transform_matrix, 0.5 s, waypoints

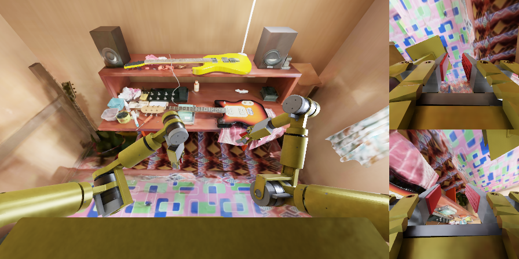R 528 -262 147, 29 41 -86, -82 57 0, 48. L 400 85 79, 0 1 -100, 94 -34 0, 26. Base. Head 0 49. Camera 62 0 754, 66 0 -75, 0 -100 0
right matrix: -0.490 -0.823 0.287 0.528 -0.713 0.568 0.412 -0.262 -0.502 -0.003 -0.865 0.147; gripper: 0.048
left matrix: 0.337 0.941 0.002 0.400 0.941 -0.337 0.006 0.085 0.006 -0.001 -1.000 0.079; gripper: 0.026
base: 0.000 0.000 0.000
head: 0.000 0.850

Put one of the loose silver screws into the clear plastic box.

right matrix: -0.492 -0.822 0.287 0.528 -0.711 0.570 0.412 -0.262 -0.502 -0.002 -0.865 0.147
left matrix: 0.337 0.941 0.002 0.400 0.941 -0.337 0.008 0.085 0.008 -0.001 -1.000 0.080
base: 0.023 0.008 -0.001
head: 0.000 0.849
